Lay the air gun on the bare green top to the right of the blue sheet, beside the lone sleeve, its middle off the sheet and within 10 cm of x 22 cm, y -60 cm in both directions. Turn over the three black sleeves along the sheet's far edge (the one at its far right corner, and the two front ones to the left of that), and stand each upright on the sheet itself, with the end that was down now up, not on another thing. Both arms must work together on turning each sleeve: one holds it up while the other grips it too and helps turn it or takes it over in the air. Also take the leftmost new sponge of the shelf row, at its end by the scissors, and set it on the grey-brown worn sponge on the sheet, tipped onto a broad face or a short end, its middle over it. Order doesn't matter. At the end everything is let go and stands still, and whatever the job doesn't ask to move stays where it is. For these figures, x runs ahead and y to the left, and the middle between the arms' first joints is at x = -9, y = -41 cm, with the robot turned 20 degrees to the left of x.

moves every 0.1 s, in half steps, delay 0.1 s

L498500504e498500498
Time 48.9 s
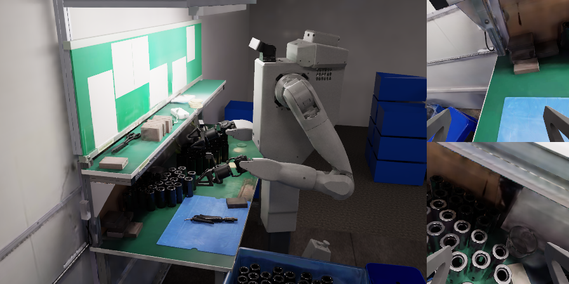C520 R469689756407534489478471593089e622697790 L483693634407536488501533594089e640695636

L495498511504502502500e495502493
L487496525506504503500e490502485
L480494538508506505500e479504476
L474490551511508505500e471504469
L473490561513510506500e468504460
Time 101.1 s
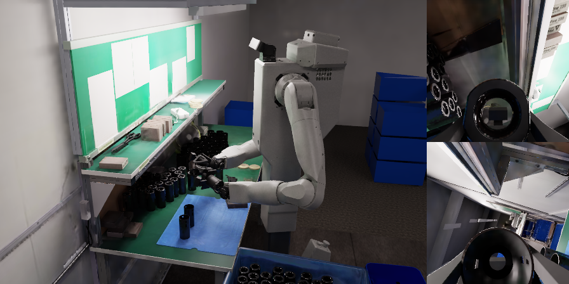C520 R475702702440476424466594497047e603701795 L478703692426476562534406504049e599685591

L500498500500500500512
hold
hold
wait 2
R497504524506500501500 L521508478
R497510544512500501500 L541514458
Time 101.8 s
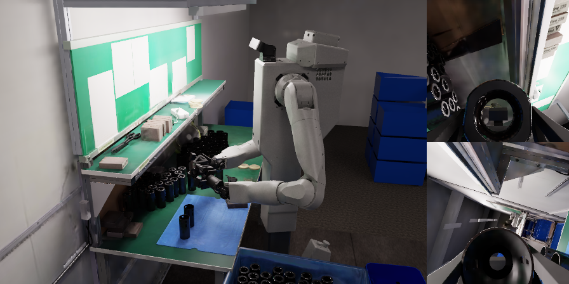C520 R476702701440476424466594497047e603701795 L479703692426475562534406504063e599684591

R498508538510500501500 L536516464
R502520520522498502500 L519502474490494503500
R506526503534498504500 L506480479481486512500
R508526497538498506500e497492524 L491458489474482517500
R506526503538498506500e498492522 L480458496472482517500
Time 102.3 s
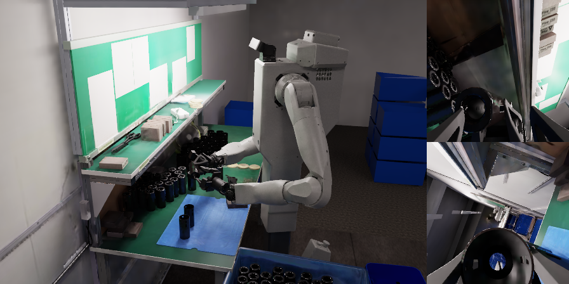C520 R476706706441490420464592514047e602698802 L483702685423478559538409515063e603680586

R506526501538498506500 L475454503474482517495
R508526501538498506500 L471448507474482519495
R508528501538498504500 L473448509474482517495
R506526499538498504500 L473450509474480517500
R504522498538498506500 L473448509474482519500
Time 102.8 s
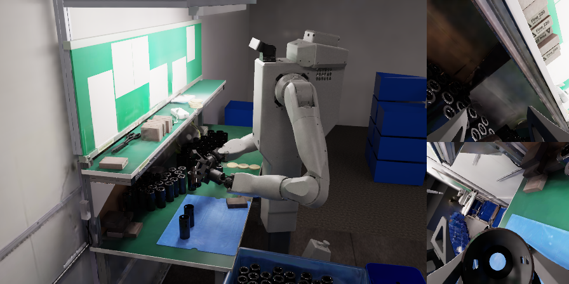C520 R477715706441515420461581544047e601696807 L477693685416481550544423546057e600679584

R502520498535498508500 L473450509474482519500
R504522498536496506500 L471450507474482517500
R504524498538498506500 L473448509476482517500
R502522500538498506500 L475448511474482517495
R502522500538498506500 L475450511474482517495
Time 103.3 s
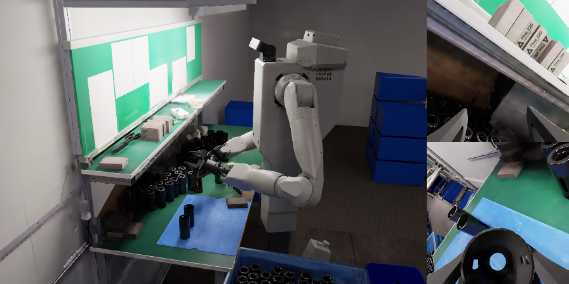C520 R479722705441539429457559568047e597696810 L470681686410479539544445571055e594681587

R502524500538498506500e485504494 L474452513474484517494
R500522500538498506500e485506490 L473452511474482517500
R502522498536498506500 L473452511474482517500
R503520492534498506500 L472452513474482517500
R500520496536498506500 L472452513474482517495
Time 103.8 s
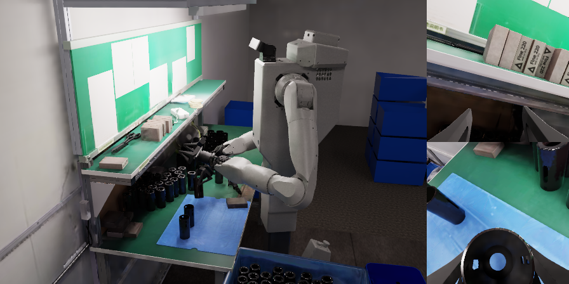C520 R481730705441558445453531583047e593696809 L463671687408474529536472589048e587685591

R498520496536498506500 L473452511474482517495
R499520494533500508500 L471454511474484515500
R498516496529500507500 L469458509478486514500
R500514496522500502500 L475468507485488510500
R496506500510500501500 L475480505491494505500
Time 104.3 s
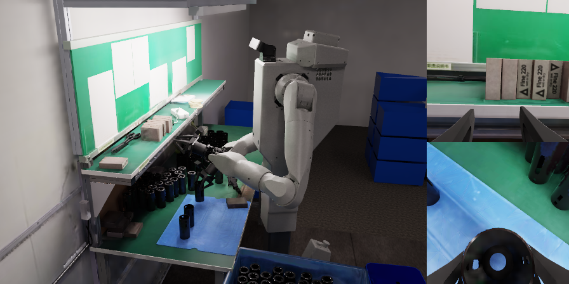C520 R482735704438569463451503587047e588698806 L456660689408467522524496597043e579687597

R494500499e476494513 L477488508
R496498502e474492521 L477492506
R493498505 L483492506
R491498511 L485494504498500502500
R495500506 L486494502
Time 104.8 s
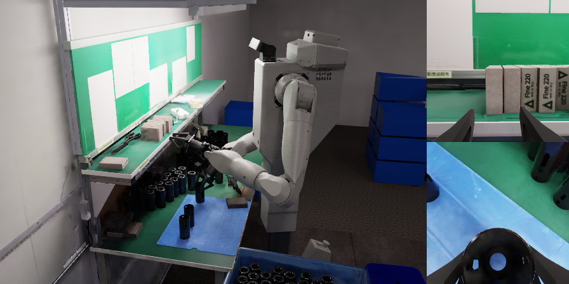C520 R482735703438570464451501587047e585698807 L451657690408467521523499597043e574688599

L483492504
Re478492518 L485490504
Re478492518 L490494503
R496498504 L496498502
R495498506
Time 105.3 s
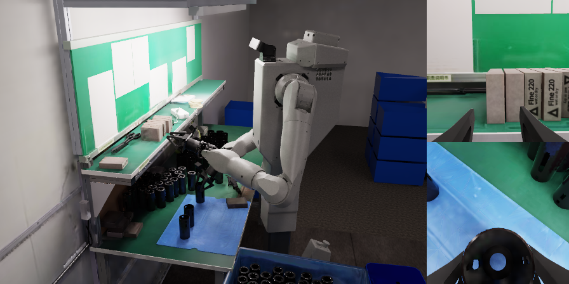C520 R482736704438570464451501587047e583697809 L448656690408466521522500598043e572688600

R504502498
R504502496
hold
hold
hold
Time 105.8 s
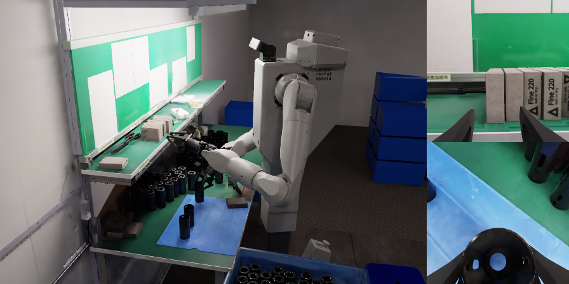C520 R482735704438570465451500587047e582697809 L448656690408466521522500597043e572688600

hold
hold
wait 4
L476484499
L450466498
L450458497
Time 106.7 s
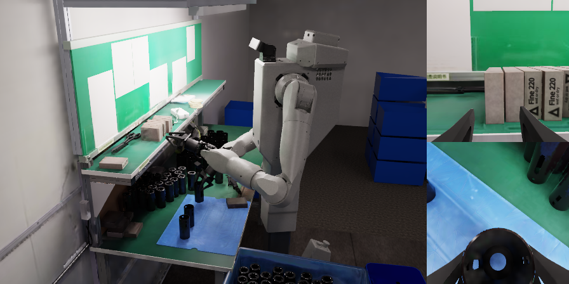C520 R481735704438570465451500587047e582697809 L445655690408468522523500597043e571688601

Re485494512 L464472500
Re480492514 L471494505
R496498504 L479508506
R494496503 L487502505
R500500500 L496498498
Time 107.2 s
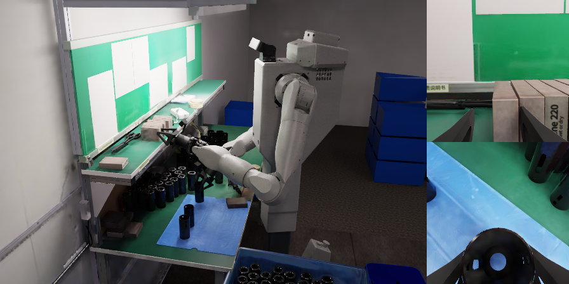C520 R482735704438570465451500587047e580696811 L437651690408467521522500598043e564687604

R502502498 L499496492
Re481492512 L498500486
Re478492514 L498500482
R498518502 L494500485
R498536504 L489502493
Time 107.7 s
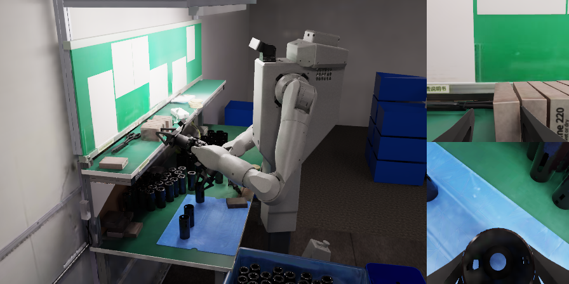C520 R482736704438570464451500587047e578695812 L436650689408467521523500597043e563687603

R504542498 L490502503500502500494
R507534495 L493498509500506502494
R505518494500500498519 L497496508502506502488
R504506496500500498519 L498498502500502500488
R504504496500500500513 L500500500500500500488
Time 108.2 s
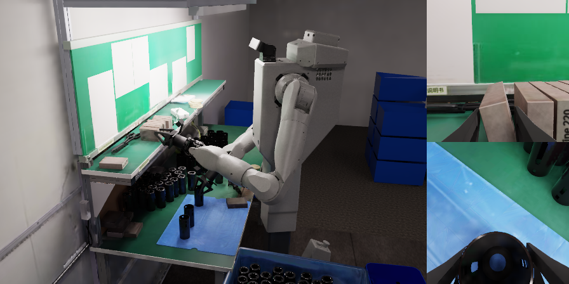C520 R481742705437570465451500587059e578695812 L434651689409466524525501597030e562686603

R505502494 L502500500500500500488
R507504495 L502500500500500500488
R507504495 L502500500500500500489
R504502496 L500500500500500500489
L500502500500500500494
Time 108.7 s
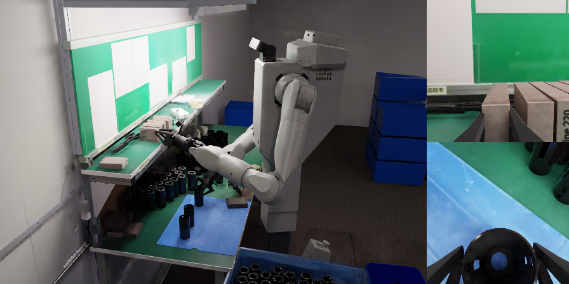C520 R481743705437570466451499587066e578695812 L434651689409466524525501597020e562686603

L500500500500500500494
R506482503 L511482493500500500494
R511464507 L520464486500500500504
R521440508 L544452483
R524432519 L561452477
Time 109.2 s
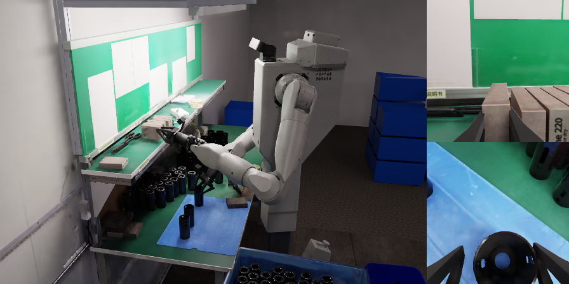C520 R482737704437569465451500587066e578695812 L437646688409466524526500597020e563685601

R521460512 L545476489
R511490505 L518502498
R504506504 L498508498
R504506502
R504504502
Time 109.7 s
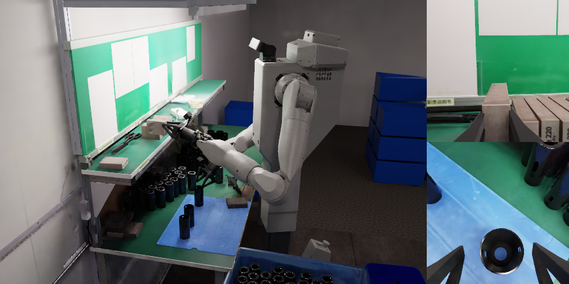C520 R484730706436569465451500587066e580694815 L443641686409466524526501597020e566683596

hold
hold
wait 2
R499490526 L530502497499506494500
R498482552 L561504495497512490500
R497486546 L551502494497510494500
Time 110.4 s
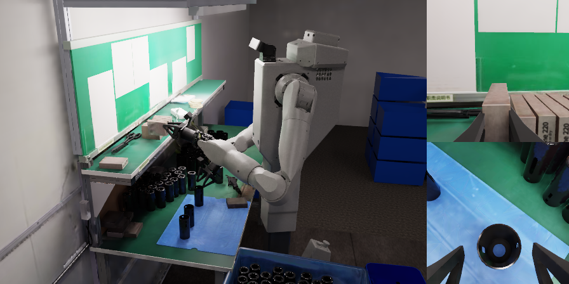C520 R485729709437569465451500587066e580693817 L446641686409469526528499596020e568683595

R497488546 L547506489495508491500
R501482546 L559510494493512487500
R504478559e497452566 L579500497493516489500
R496478572e494444572 L575518498492516485500
R496478572 L572528508490518483500
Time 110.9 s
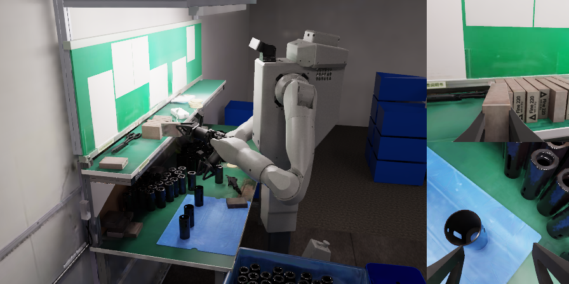C520 R485726722438570465451500587066e581684830 L462643685410479537538500593020e578676583

R493474566 L567528511488516483500
R503480563 L560532521488516483500
R505480565 L555540530488516483500
R503480565 L551540530488516483500
R501480566 L549538532490516483500
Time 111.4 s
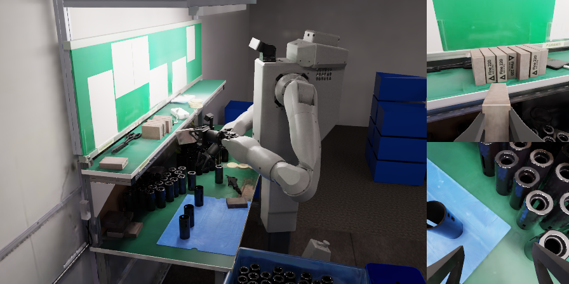C520 R483720739437570466452500588066e581670844 L476652690414498551551502586020e586668574

R503480565 L549540532488516485500
R503482563 L545542531488514485500
R504490537 L547542531488516483500
R505498511e507488507 L547542529486516482500
R505500494e509508495 L544538525487514487500
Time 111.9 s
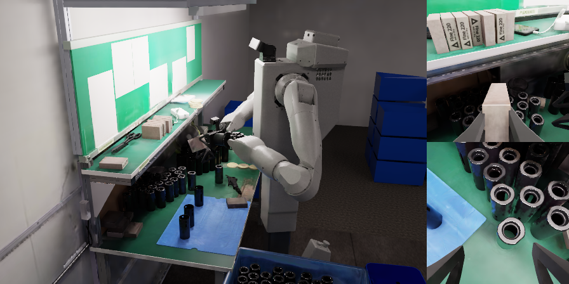C520 R483716753437570467452498588066e581655855 L488664698423517561562502578020e587667573

R505500492 L542540521485516486500
R501498494 L542546521481518486500
R498496496 L533538514485514488500
R500498496 L531538511483514490500
L537548512479516488500
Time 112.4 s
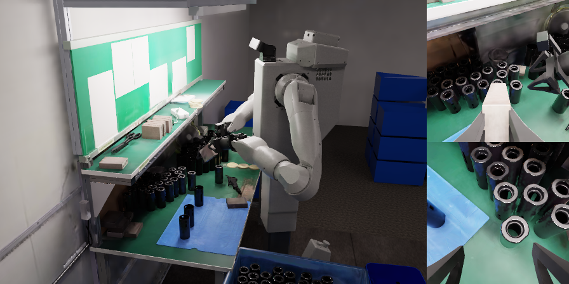C520 R484716752437570466452499588066e582655855 L499676703435536567572503569020e587666572

L529536509483512492500
L525538507483514492500
L532550505479518490500
L524536505483512492500
L522538502483512492500
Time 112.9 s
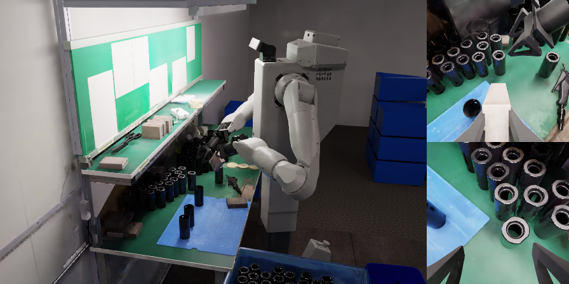C520 R483716752437570466452499588066e582656855 L509690705450556566582506557020e584665572

L531546507479516490500e468496500
L523538507485514492500e468492498
L517532506485512494500
L522542504479516494500
L525538509483514490500
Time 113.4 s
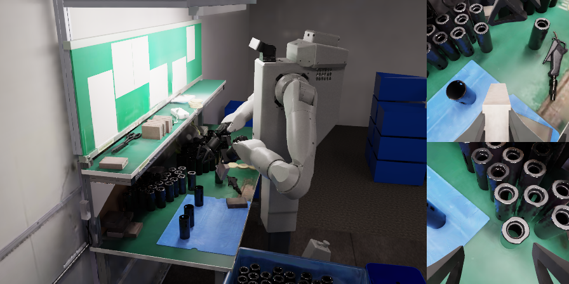C520 R483716752437570466452499587066e582656855 L516700706462569562588507546020e579665573

L523536509485512490500e455496507
L525546507479516492500e445494510
L522540504481514492500
L511530507485512494500
L513532507485512494500e432482511
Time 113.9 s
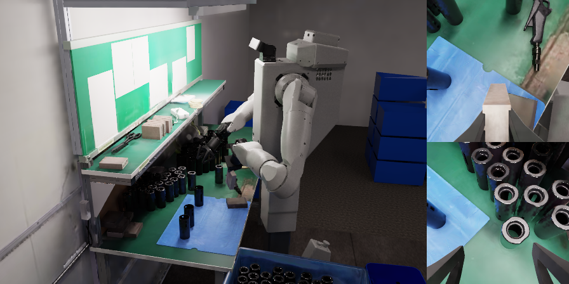C520 R483716752437570466452499587066e582656855 L524711708477581553594504534020e570665576

L527540509483514490500e411466508
L504520502488508497500e419462503
L494516501488508501500e423464508
L500518502488510499500e428468510
L504516504490508499500
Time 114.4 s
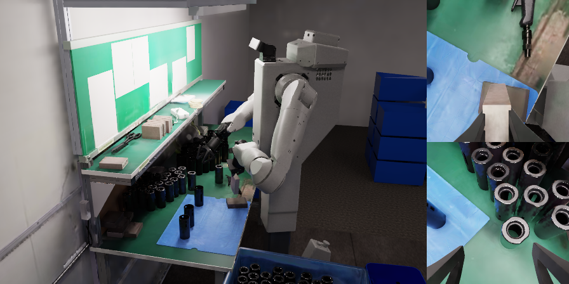C520 R483716752437570466452499587066e582656855 L530719709487588546597501526020e558661578

L496508504494506501500
L494506503494504501500
L502510500494504497500
L500508504496504500500
L496506504496504502500
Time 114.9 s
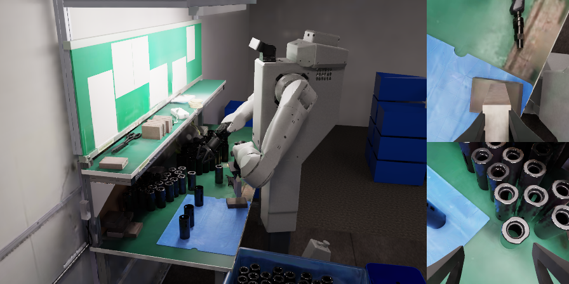C520 R483716752437570466452499587066e582656855 L531723710491591541598500521020e548658580

L504508502496504498500
hold
L492496501
L496498500
hold
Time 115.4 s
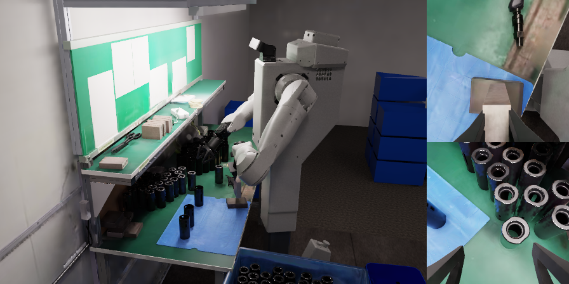C520 R483716752437570466452499587066e582656855 L532724710493591540598499520020e544657582

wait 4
L500514502
L500528504
L499536506
L503532506
L504524504e517524506
L506520503e524524503
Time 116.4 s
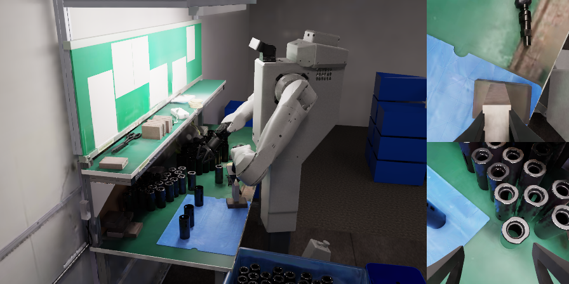C520 R483716752437570466452499587066e582656855 L530730710492591540598501520020e544658583

L508514499500500498535
L510510497498500498535
L502502498498500500523
L500500500500500500505
hold
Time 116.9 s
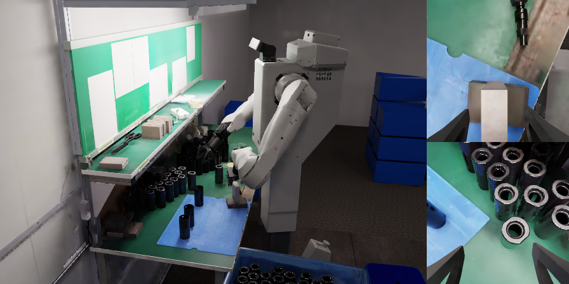C520 R483716752437570466452499587066e582656855 L532732711493592540598500519053e546660583

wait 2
L502478500
L502454500
L479440506500500500513
L451436509500500502513
L439452507499500506526
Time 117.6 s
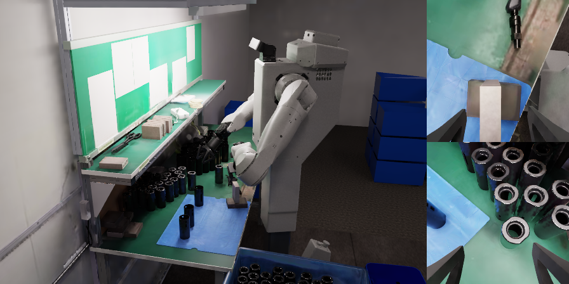C520 R483716752437570466452499587066e582656855 L532724711495592540598497520062e543657583

L451468511499500506521
L473488507500500500511
L485496504
L481494504
L483492504
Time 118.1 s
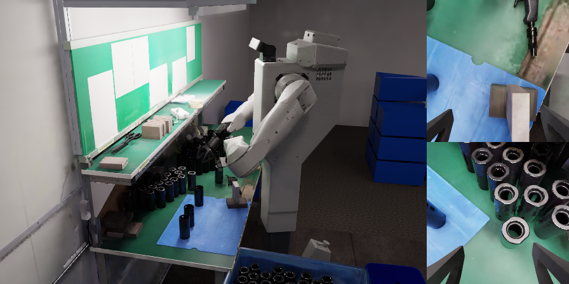C520 R483716752437570466452499587066e582656855 L522718712493592539598499520084e535650584

L483492504
L485494504
L485494504
L492496503
L496498502
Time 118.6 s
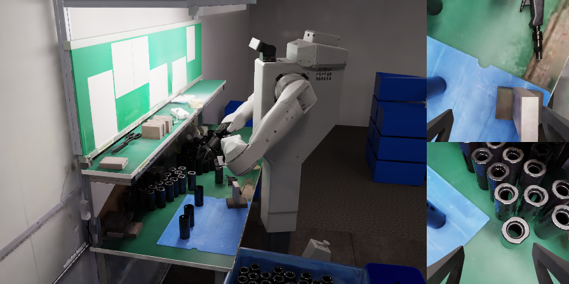C520 R483716752437570466452499587066e582656855 L519717713492591540598500520084e533649585

hold
hold
hold
hold
hold
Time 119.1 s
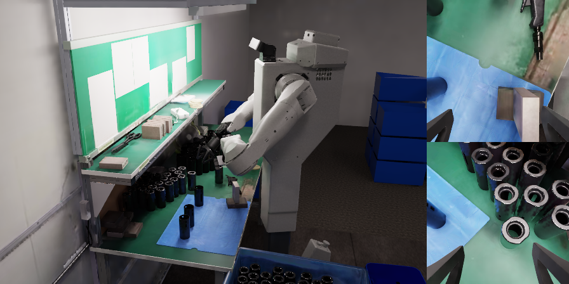C520 R483716752437570466452499587066e582656855 L518717714492591540598499520084e533649585

hold
hold
hold
hold
hold
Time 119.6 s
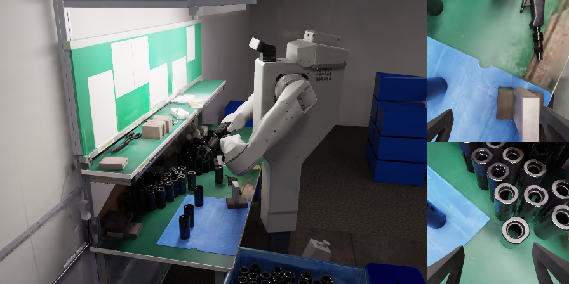C520 R483716752437570466452499587066e582656855 L518717714493591540598499520084e533649585

hold
hold
hold
hold
hold
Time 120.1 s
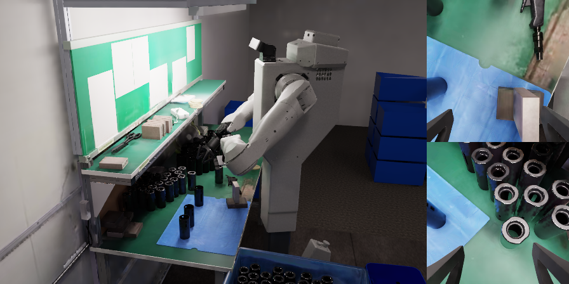C520 R483716752437570466452499587066e582656855 L518717714493591540598499520084e533649585

done
